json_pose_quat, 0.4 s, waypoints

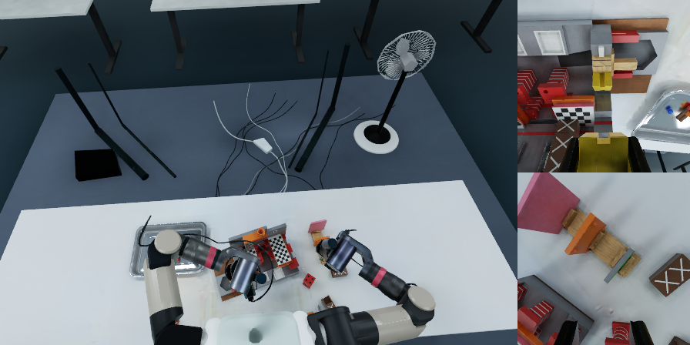R 342 -317 167, 34 0 -94, -66 -71 -24, 40. L 293 44 209, 34 9 -93, -26 97 0, 32. Camera -96 -14 1426, 57 -3 -82, -8 -100 -2
{"right": {"position": [0.342, -0.317, 0.167], "rotation": [0.065, -0.912, 0.373, -0.158], "gripper": 0.040}, "left": {"position": [0.293, 0.044, 0.209], "rotation": [0.179, -0.128, 0.975, 0.025], "gripper": 0.032}}

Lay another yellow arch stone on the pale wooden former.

{"right": {"gripper": 0.039}, "left": {"position": [0.296, 0.043, 0.118], "rotation": [0.175, -0.131, 0.975, 0.025], "gripper": 0.000}}
